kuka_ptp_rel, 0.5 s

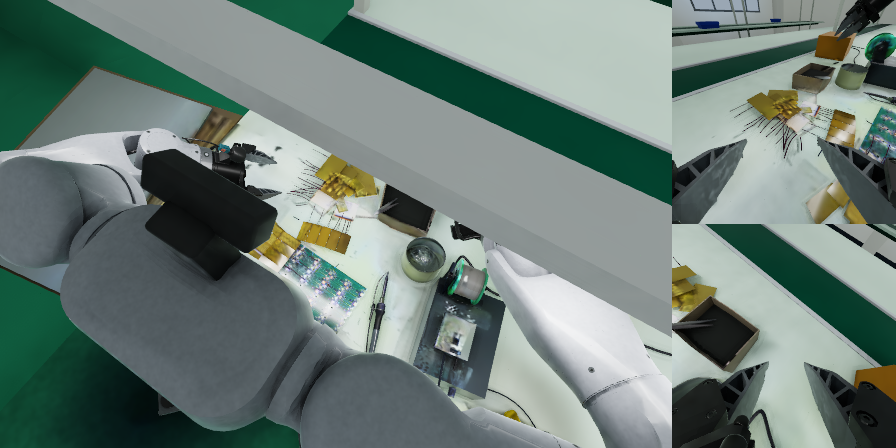R joints 5 -12 -30 -118 72 30 -10, 445 -229 137, 61 24 -76, 60 -76 24, 41. L joints 148 -24 -106 -120 -42 3 -19, 310 209 85, 59 -60 -54, -71 -70 0, 83. Camera 3 -156 820, 35 22 -91, 53 -85 0

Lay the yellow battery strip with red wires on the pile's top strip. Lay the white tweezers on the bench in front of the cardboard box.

R: PTP_REL {A1 -12.24, A2 -25.17, A3 11.22, A4 -0.79, A5 44.02, A6 -16.87, A7 -45.28}
R: GRIP(31.5)
L: PTP_REL {A1 -41.91, A2 -4.40, A3 39.30, A4 1.16, A5 16.16, A6 15.16, A7 -10.85}
L: GRIP(65.1)
